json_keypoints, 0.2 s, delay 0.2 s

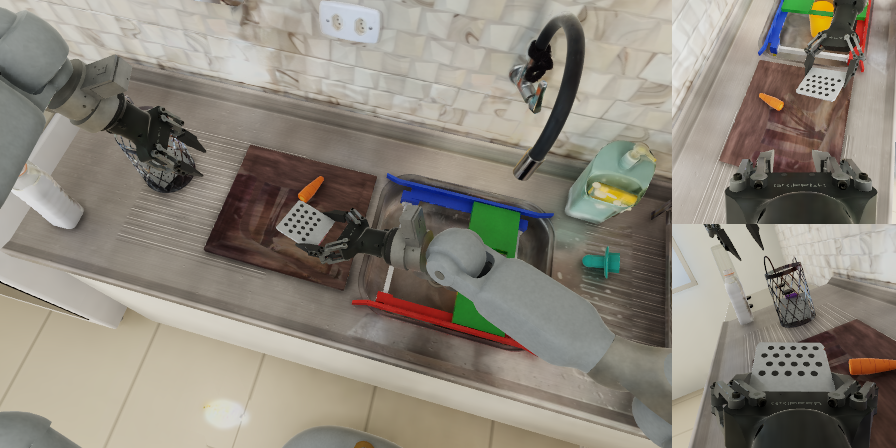R 500 249 221, 10 93 -35, 93 -22 -31, 92. L 515 445 363, 20 -45 -87, -96 -26 -8, 47. Camera 173 102 1025, 40 11 -91, 27 -96 0
{"right": {"points": [488.1, 137.3, 263.0, 448.2, 261.0, 237.8, 552.0, 236.8, 203.4]}, "left": {"points": [491.5, 498.5, 468.0, 482.9, 436.2, 360.6, 547.0, 453.6, 366.0]}}

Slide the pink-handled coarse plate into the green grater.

{"right": {"points": [483.6, 121.1, 264.0, 472.3, 245.3, 253.6, 533.7, 228.0, 222.6]}, "left": {"points": [463.2, 477.0, 442.2, 465.7, 387.2, 355.9, 526.3, 414.7, 354.6]}}
